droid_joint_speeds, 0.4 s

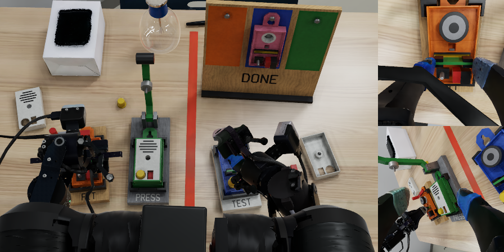R joints -20 8 -2 114 68 -27 -40, 266 -67 152, 65 47 -59, -39 -47 -80, 54. L joints 0 -22 10 94 -22 17 72, 260 209 64, 28 4 -96, 11 -99 -1, 43. Camera -99 -8 1012, 42 1 -91, 2 -100 0

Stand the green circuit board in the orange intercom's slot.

[0.00, 0.00, 0.00, 0.00, 0.00, 0.00, 0.00, 0.40, -0.02, -0.02, 0.07, -0.11, -0.06, 0.02, -0.13, 1.00]
